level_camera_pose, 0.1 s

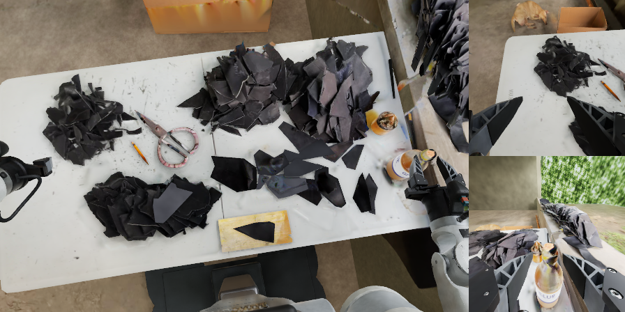R 464 821 190, 2 33 94, 100 -1 -2, 51. L -500 843 195, -4 87 50, 100 0 7, 78. Camera 987, 0 97 24, 100 0 0
R616705298502533594600499498051 L375711299496587550600500507078

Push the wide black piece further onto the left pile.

R617699289503534594600499497052 L375711299496587550600500507079
